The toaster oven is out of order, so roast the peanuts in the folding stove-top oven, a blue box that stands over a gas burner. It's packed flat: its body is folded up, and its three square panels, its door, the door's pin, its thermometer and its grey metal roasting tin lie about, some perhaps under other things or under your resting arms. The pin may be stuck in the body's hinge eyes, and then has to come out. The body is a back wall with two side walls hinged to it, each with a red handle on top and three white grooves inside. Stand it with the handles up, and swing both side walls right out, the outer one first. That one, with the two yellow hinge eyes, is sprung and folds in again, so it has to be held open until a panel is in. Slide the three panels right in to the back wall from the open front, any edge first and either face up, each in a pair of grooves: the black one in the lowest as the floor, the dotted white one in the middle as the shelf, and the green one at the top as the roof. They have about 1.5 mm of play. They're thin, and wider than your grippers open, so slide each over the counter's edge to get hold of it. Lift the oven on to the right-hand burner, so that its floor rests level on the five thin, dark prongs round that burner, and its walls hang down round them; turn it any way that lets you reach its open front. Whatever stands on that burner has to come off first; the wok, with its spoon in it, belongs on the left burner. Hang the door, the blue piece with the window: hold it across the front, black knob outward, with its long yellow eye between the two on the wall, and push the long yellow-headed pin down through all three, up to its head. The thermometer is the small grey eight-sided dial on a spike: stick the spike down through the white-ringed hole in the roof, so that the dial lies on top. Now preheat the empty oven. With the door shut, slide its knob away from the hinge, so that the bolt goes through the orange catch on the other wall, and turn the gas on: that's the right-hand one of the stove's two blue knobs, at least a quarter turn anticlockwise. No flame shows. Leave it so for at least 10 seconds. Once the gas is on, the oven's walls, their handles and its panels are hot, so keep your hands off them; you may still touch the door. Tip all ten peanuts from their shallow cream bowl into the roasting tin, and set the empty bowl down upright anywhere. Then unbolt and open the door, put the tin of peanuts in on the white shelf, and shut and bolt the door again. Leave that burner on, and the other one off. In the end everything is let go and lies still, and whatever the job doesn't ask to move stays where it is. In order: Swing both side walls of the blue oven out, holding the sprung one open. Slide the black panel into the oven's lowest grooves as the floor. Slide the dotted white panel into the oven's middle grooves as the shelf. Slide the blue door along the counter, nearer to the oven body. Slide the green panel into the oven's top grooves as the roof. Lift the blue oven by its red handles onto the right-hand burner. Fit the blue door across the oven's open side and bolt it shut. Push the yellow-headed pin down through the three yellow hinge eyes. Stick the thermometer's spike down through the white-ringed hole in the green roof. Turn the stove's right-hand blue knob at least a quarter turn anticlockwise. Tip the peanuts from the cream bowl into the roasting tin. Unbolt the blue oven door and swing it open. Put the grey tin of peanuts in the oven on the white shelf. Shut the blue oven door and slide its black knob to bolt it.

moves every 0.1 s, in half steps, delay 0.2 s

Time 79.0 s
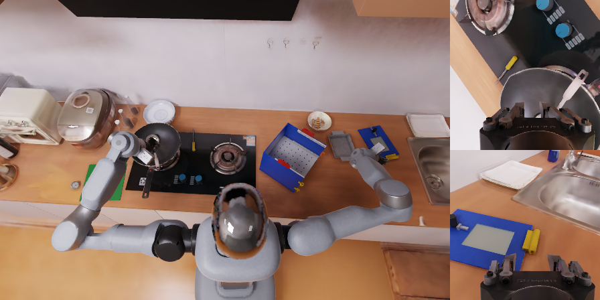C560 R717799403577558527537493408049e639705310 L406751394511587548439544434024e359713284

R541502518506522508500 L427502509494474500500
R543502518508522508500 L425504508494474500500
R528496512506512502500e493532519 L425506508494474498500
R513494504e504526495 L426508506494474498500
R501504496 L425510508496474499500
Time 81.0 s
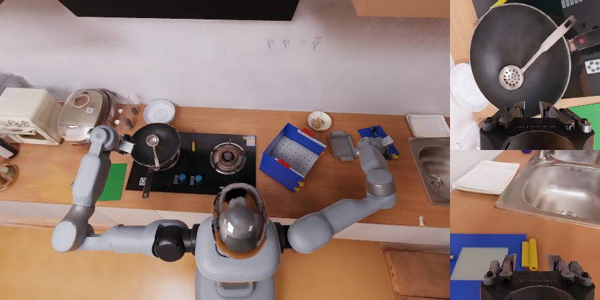C560 R726800407577562516521500402049e635711320 L373755398498588548469545416024e360717282

L459510507511492491500
L443512511514490487500
L425522508514484485500
L452512507510490493500
L455516504507490491500e501500482
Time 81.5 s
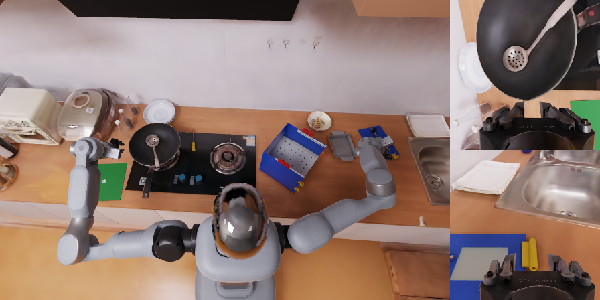C560 R726800407577562516521500402049e635711320 L361758400502582557480556420024e361726274

L443520509507486490500e500496484
L428528507508482488500
L453518505507488491500
L455528504500488492500
L447532510501486490500
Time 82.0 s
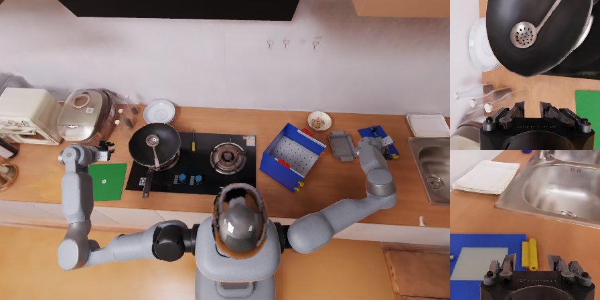C560 R726800407577562516521500402049e635711320 L347763403502577564495564423024e361728271

L433542508499482489500
L453530504500486494500
L461532506497486495500
L456544510494482492500
L445554510491478493500
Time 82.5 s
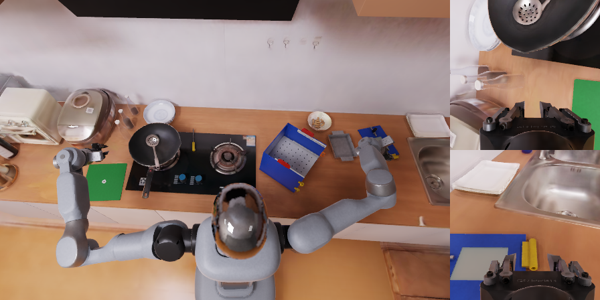C560 R726800407577562516521500402049e635711320 L335770406500577564509564424024e361725273

L460536503493486496500
L468542503490486497500
L462554510488480497500
L459564507486478498500
L459566505484476500500
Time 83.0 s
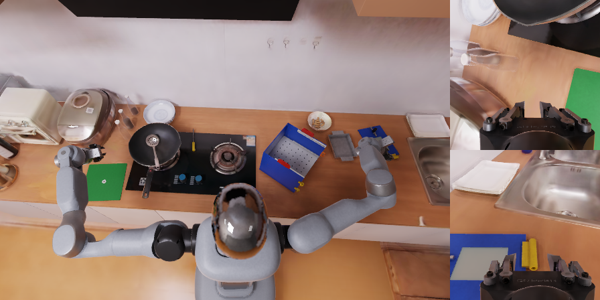C560 R726800407577562516521500402049e635711320 L326782409494582557524557421024e360717281

L467562505483476501500
L472554505485480502500
L480536498491488502500
L482528497493490502500
L487530501491490502500
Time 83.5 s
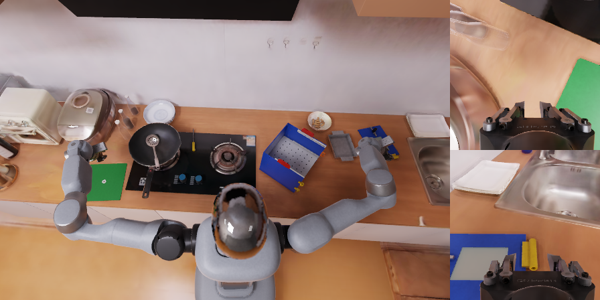C560 R726800407577562516521500402049e635711320 L320795411485587546537548421024e361706294

L491526504491492502500
L489522501496492501500
L488520499496492501500
L492516500496494501500
L493510502498494501500
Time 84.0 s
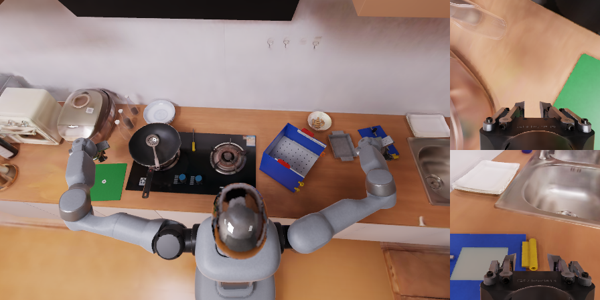C560 R726800407577562516521500402049e635711320 L317802411481590539543543421024e363703303

L494512500498494501500
L496514501496496501500
L496512501496496501500
L494506498
L497502497
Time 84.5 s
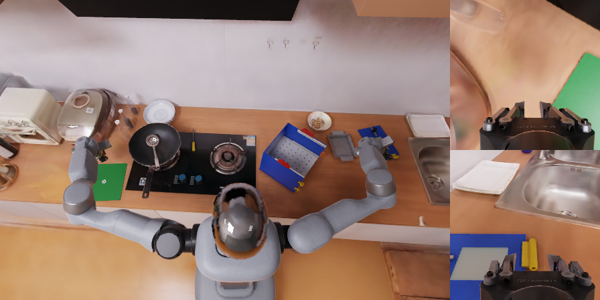C560 R726800407577562516521500402049e635712321 L316804412479591536546541421024e364703307

hold
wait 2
R521520506 L500530500
R540540511499500502500 L502558501
R545538509 L501550498
R542528507e477562531 L498526499
